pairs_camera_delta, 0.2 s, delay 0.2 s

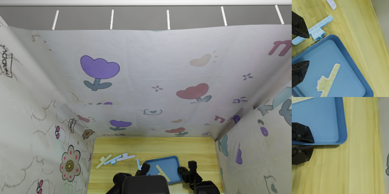R 254 536 1331, -27 -3 96, 96 -3 27, 2. L -4 548 1263, 19 12 98, 90 37 -22, 50. Camera 1446, -1 -50 -87

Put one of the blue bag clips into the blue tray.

R: position x=+0 y=+0 z=+0 grip=-2 | L: position x=-59 y=-10 z=+8 rotation rx=-0.4 ry=-6.1 rz=-10.4 grip=+1
